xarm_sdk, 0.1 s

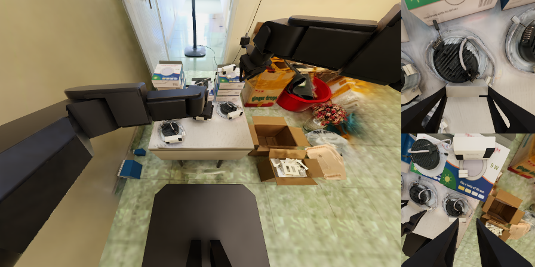R 671 -161 167, 24 10 -97, 40 -92 0, 33. L 576 30 30, 25 -5 -97, -19 -98 0, 71. Base. Camera 221 27 463, 51 0 -86, 0 -100 0
right.set_servo_cartesian([670.6, -161.4, 167.5, 179.9, -15.2, 23.3])
right.set_gripper_position(277)
left.set_servo_cartesian([576.0, 29.6, 30.4, 179.8, -14.5, -10.8])
left.set_gripper_position(601)
base.move(0.0, 0.0, 0.0)

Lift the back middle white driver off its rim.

right.set_servo_cartesian([670.7, -161.5, 167.5, 179.8, -15.2, 23.4])
right.set_gripper_position(292)
left.set_servo_cartesian([574.6, 31.1, 32.2, 179.8, -14.6, -10.4])
left.set_gripper_position(556)
